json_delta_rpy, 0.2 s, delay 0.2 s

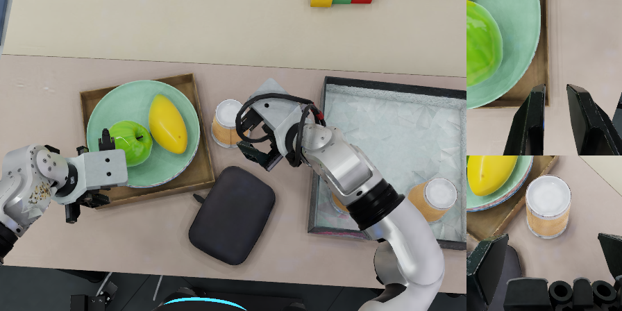R 376 -44 108, 41 54 -73, 77 -63 -3, 76. L 260 185 87, 4 -35 -94, -97 -23 4, 18. Camera 76 -23 911, 30 2 -95, 6 -100 0

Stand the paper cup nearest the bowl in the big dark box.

{"right": {"position": {"x": 2.4, "y": 2.9, "z": -3.7}, "rotation": {"roll": -0.1, "pitch": -0.1, "yaw": -0.2}}, "left": {"position": {"x": -0.5, "y": 1.7, "z": -5.7}, "grip": 0.18}}
